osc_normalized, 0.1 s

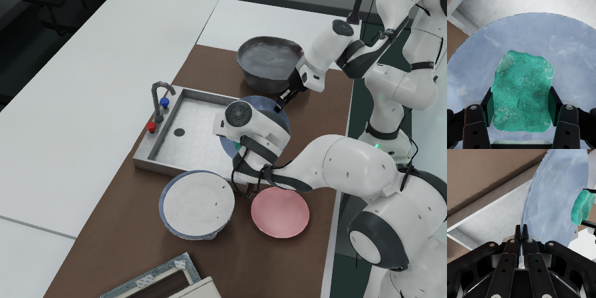R 399 -158 256, 40 16 -90, 36 88 32, 5. L 473 -32 207, 3 -51 -86, 75 -56 36, 57. Camera 301 799 1192, 19 -60 -77, -96 -29 0

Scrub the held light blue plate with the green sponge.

[0.000, 0.000, 0.000, 0.000, 0.000, 0.000, 1.00, 0.003, -0.003, -0.005, 0.000, 0.000, 0.000, 0.63]
